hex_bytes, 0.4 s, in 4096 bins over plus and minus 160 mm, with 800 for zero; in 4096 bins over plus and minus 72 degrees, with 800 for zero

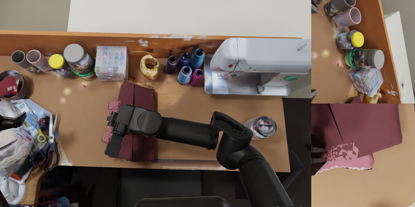R -168 913 120, -32 94 9, -90 -33 27, 10. L -493 755 166, 41 60 69, 86 0 -51, 107. Camera 993, 0 98 22, 100 0 0

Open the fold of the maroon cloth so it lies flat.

76878C4538038D0809FFF800800800800800800000
